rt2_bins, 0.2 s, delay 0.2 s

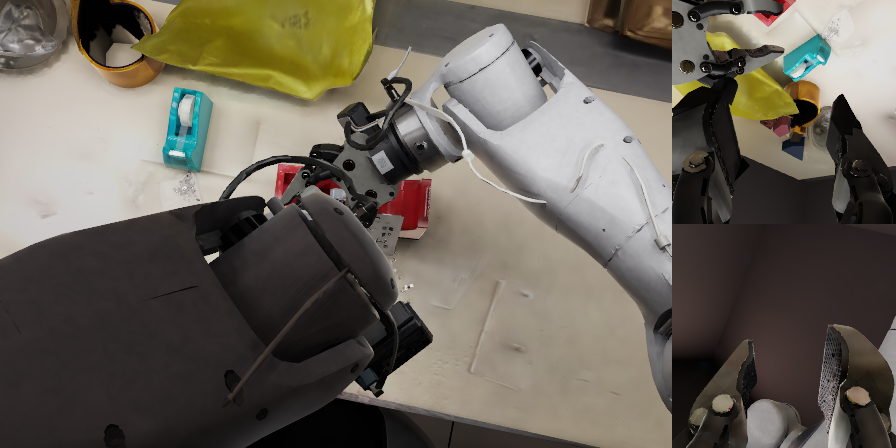R 354 71 219, -57 71 -42, -57 -71 -42, 38. L 310 58 346, 25 9 -96, -74 66 -13, 48. Camera 233 4 926, 17 3 -99, 19 -98 0

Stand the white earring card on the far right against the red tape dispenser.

0 127 129 128 128 128 128 189 128 128 128 128 128 128 153
